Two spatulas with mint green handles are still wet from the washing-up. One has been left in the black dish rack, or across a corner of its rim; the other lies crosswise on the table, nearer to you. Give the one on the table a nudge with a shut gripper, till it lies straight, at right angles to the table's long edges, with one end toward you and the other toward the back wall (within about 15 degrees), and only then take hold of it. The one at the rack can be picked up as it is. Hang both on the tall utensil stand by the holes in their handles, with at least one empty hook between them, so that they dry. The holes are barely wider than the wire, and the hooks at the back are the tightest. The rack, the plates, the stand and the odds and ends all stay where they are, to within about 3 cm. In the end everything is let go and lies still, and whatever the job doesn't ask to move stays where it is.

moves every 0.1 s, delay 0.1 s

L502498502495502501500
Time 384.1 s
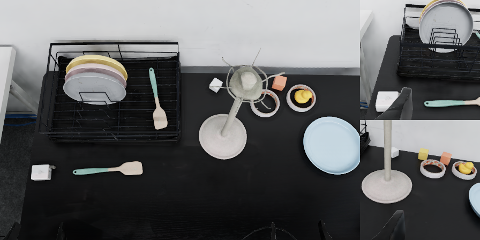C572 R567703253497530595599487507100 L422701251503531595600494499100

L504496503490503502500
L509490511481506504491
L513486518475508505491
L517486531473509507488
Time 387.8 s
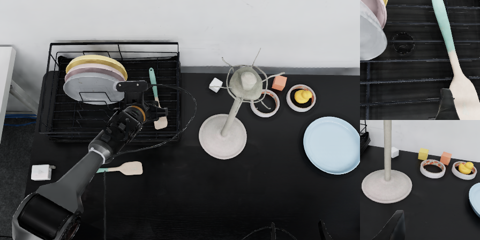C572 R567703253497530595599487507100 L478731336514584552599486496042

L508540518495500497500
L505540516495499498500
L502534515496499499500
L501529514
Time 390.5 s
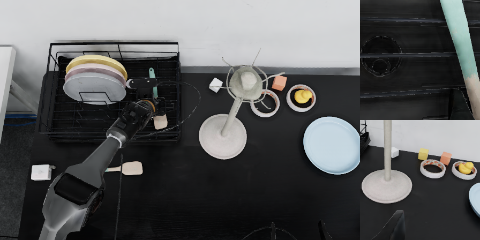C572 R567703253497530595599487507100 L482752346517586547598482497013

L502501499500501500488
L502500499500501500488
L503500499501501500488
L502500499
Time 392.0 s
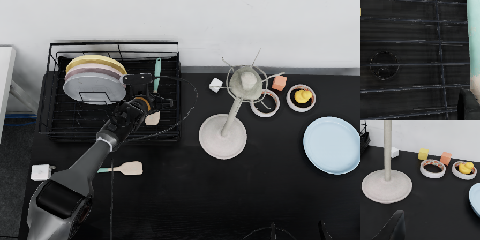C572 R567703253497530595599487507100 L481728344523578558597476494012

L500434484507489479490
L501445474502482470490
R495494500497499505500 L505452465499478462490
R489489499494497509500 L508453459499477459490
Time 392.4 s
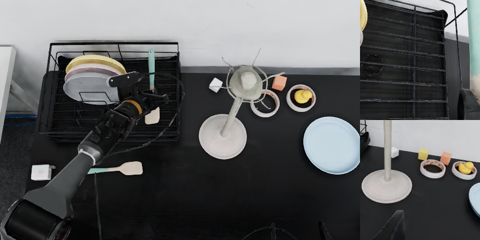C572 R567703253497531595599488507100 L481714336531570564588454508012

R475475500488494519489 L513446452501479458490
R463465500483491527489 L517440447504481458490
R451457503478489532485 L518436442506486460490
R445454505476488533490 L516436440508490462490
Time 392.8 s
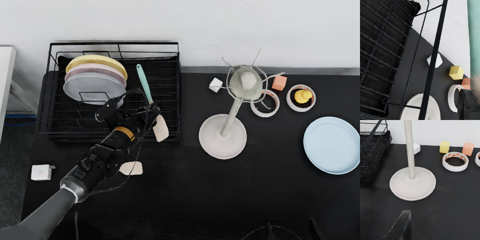C572 R557693253480544588598513515085 L485699318542553574557421524012

R440453508475486532487 L513437437509495465490
R437452509475486532491 L511439436510499467490
R435452510475484530488 L508441434510502468490
R434451511476483529492 L505442433511504469490
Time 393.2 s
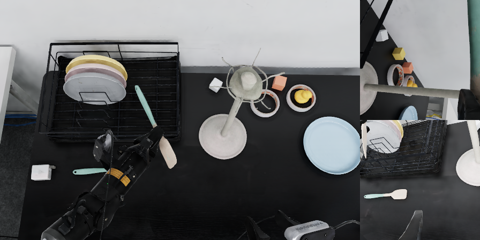C572 R538677256451554569584551519069 L490682296554528579524404517012

R434451511477482527489 L501444431511507470490
R434452511478482526492 L497445430511510470490
R434452511478481526488 L492448429510512470490
R434452512477481526492 L489450428510515470490
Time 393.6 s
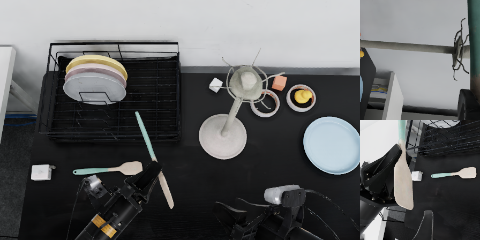C572 R517662261425551543562577516054 L490666273566500575494400505012

R440456510479482524490 L487456434509515473490
R447460508481483522494 L486462441508515475490
R461470504486487516495 L488470454507512481490
R471477502490489512500 L489476464506510485490
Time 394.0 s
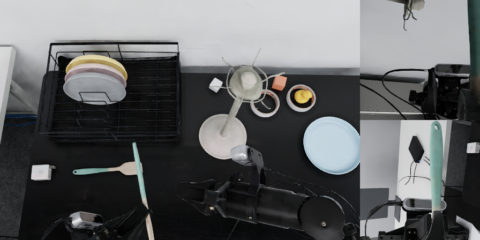C572 R499650266410538520540592506044 L486655253573475563468405500012

R483486499494493507500 L493483479504507491490
R491492497497496504500 L497488489503504495490
R496495496499497502500 L500492495502502497490
R497496497 L500494497
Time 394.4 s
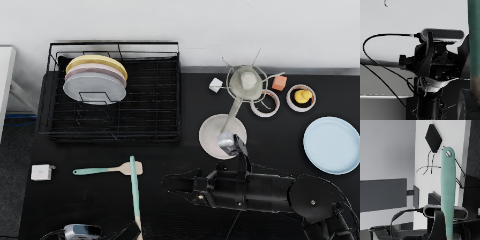C572 R496648267407535514535594503043 L484652249574468559462408499012

R497496497 L500494497
R498496497 L501495497
R498497497 L500495498
R499498498 L500496499
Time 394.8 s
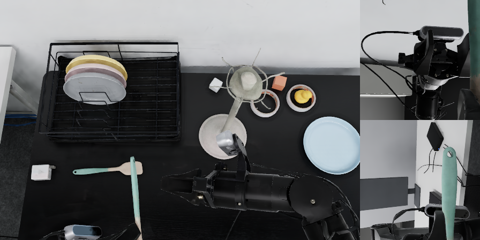C572 R495647266407534513534594503043 L485652248575467558461408499012

L500496500
L500497500
L500497500
L500497500
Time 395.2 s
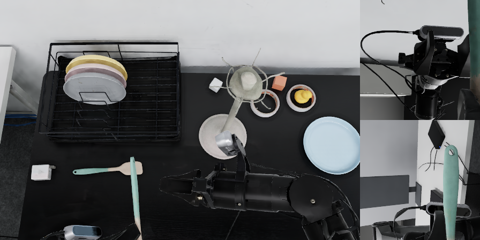C572 R495647266407534512534594503043 L485652248574467558460408498012

L500498500
hold
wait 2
R492501501499499503500
R484502502499498505500
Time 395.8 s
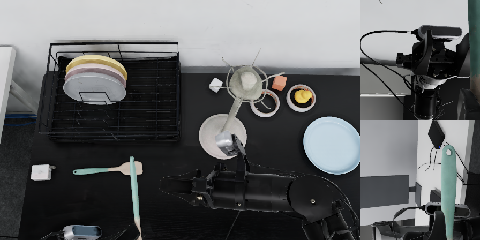C572 R495647266406533512534594504043 L485651248574467558460408498012

R474503503499497507500
R470505505499497507500
R471507507500499505495
R474507507500501503495
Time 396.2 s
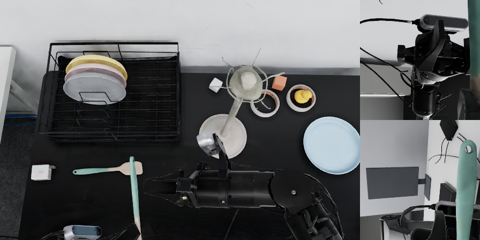C572 R485648265404526505526596504041 L485651248574466558460408498012

R479505506500502501495
R483503506
R490502505
R495501504
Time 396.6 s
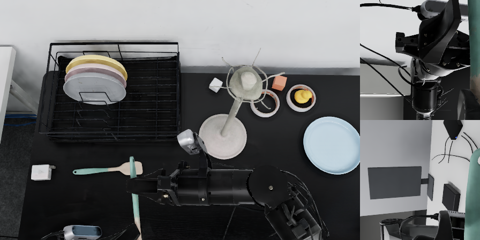C572 R479650266403526505526597504036 L485651248574466558460408498012

R499500504
R500499504
R500499504
R500500503
R500500503
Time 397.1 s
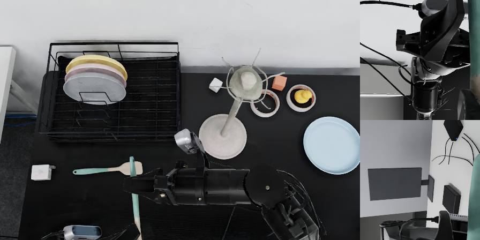C572 R479650267403525506526597504036 L485651248574466558460408498012

hold
hold
hold
R500500500500500500464
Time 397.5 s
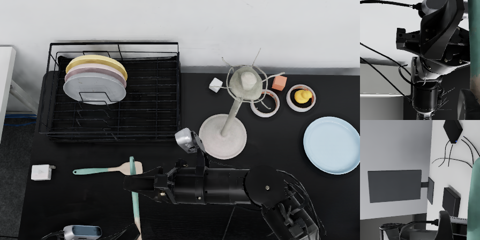C572 R479650267404525507526597504036 L485651248574466558460408498012

R500500500500500500464
R500500500500500500479
R500500499500500500483 L501503500
R500500499500500500484 L501503500
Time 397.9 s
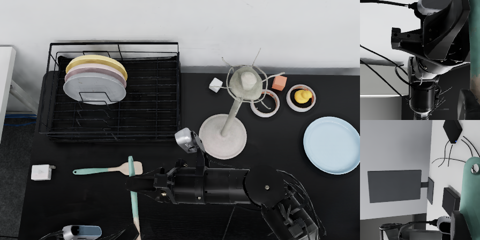C572 R479650267404526507526597504018 L484650248574465558459409497012

R500500500500500500484 L501503500
L501503500
L501503500
L501503500
L501503500
L501503500
L501502500
L501502500
L501502500
L501502500
L501502500
L501502500
L501502500
L501502500
L501502500499500501528
L501502500499500501528
L500500500500500500521
L497495501502499498500
L496494502502499497500
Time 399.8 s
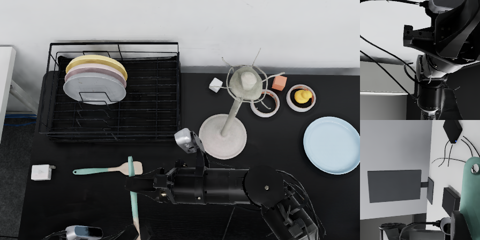C572 R479650267404526507526597504018 L485652247576469558462408500039

L497494501502499498500
L498495500
L499497500
L499498500
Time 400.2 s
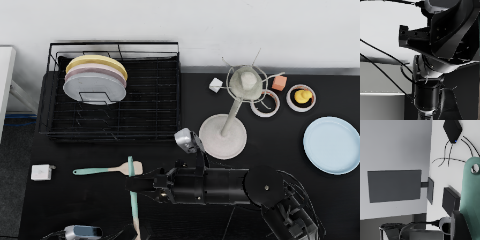C572 R479650267404526507526597504018 L485651248575467558461408499039

L489499499
L480501498501500499500
R509498501 L470515503500497504500
R517496502 L466530508499493511500
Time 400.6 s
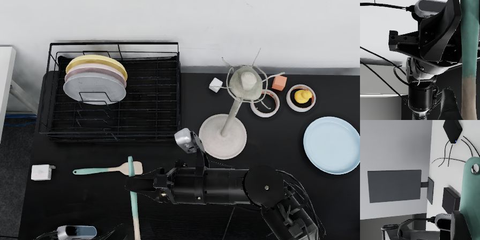C572 R479650267404526507526597503018 L479651248573465558459409496039

R535497507511504496490 L472546522499486522495
R548499507521506491490 L479555534500481531495
R557504509530507484490 L482558539500480537493
R559509512534507479490 L483562541499480541500
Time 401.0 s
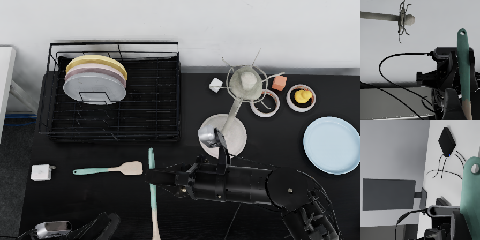C572 R494648272407530522535591522018 L469666258566487574493401489032

R560511516534506475490 L482564539497484543493
R560513519533505473490 L480563538495486544495
R562512523531503470490 L479559535493490543493
R564510525530502468490 L479557532493494544495
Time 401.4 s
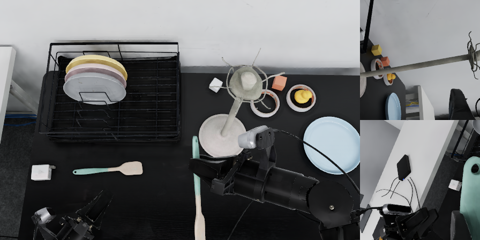C572 R512651279418541539556569545018 L463684269554516582536407494024

R567508529526500465490 L479556529491498544493
R569507531523498464490 L480555526489502544495
R570507533517497464490 L482553523487507542493
R571511533512497465490 L482553521485510541495
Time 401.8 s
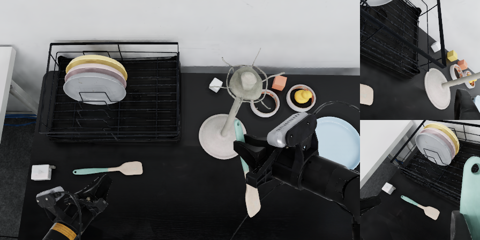C572 R533652290436555553575530559018 L456702279538549578576435504015

R566513529506497469490 L483549519484515539494
R560514525503496473490 L485548517483519539500
R537516518500497483490 L485546516482522536500
R518518512500498490490 L485545515481524534500
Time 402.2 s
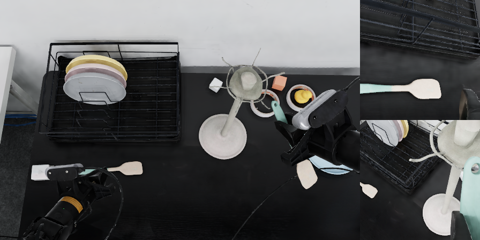C572 R552655299452568555578504563018 L451717285524575561596473495010

R506514506499499495490 L486539512482524529500
R504508503 L488534509482522524500
R503505502 L491526505485517517490
R503504502 L493520503488513513490
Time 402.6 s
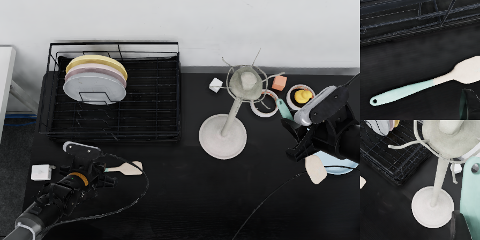C572 R553657300453570554577502564018 L447728290513590541596498472000

R503504502 L495512500492508507500
R503504502 L497506498495504504500
R502503501 L498503497497501501500
R501502501 L500502497
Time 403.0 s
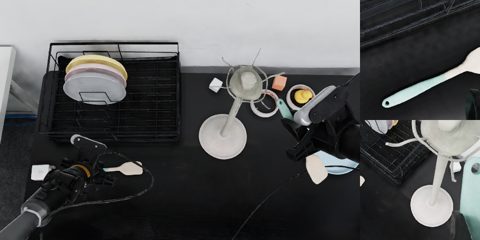C572 R554658301454570554577501564018 L446731291511593536593503464000

L500502497
L500502497
L500502498
L500501498
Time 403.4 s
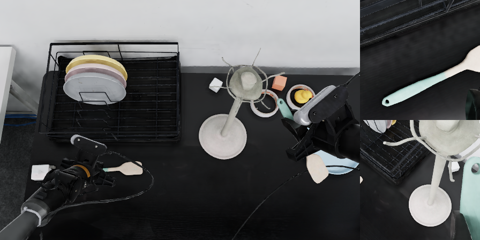C572 R554658301454570555577501564018 L446731290510593535594503465000

hold
hold
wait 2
R500505494500499503490
R500510489500498505490
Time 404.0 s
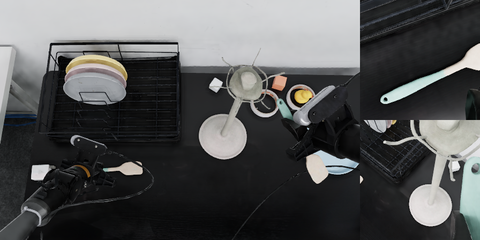C572 R553659301454571554577501564018 L446731290511593534594502465000

R498511491500498505490
R497506496502499504490
R497501500502500502490
R498498501
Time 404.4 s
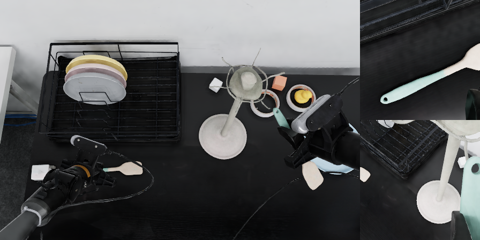C572 R553665298451570551575505566018 L446731290511593534594502465000

R498496501
R497496501
R498496500
R498496499
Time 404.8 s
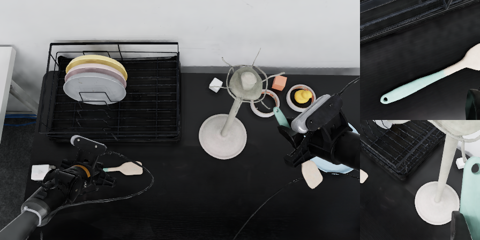C572 R553665299451570552576504565018 L446731290511593534594502465000

R498497499
R498497499
R498496499
R498496499
R499497499
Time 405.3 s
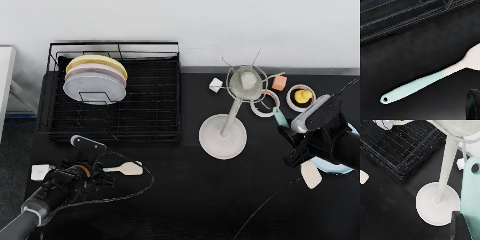C572 R553664299450569552576505565018 L446731290511593534594502465000

R500498500
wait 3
R499501501
R498502502
R498503503
R498504503
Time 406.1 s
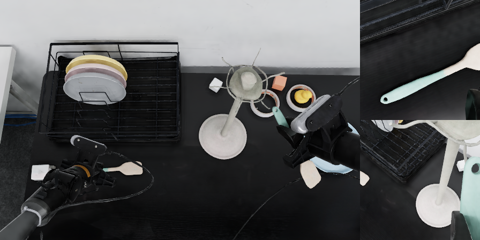C572 R552664299450569553576504565018 L446731290511593534594502465000

R499506503
R499507503
R499507502
R499507502
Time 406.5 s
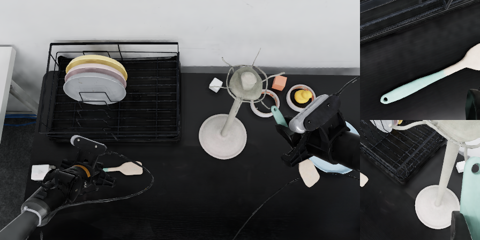C572 R552664300450568554576504565018 L446731290511593534594502465000

R499506502
R499504502
R500504502
R500504502
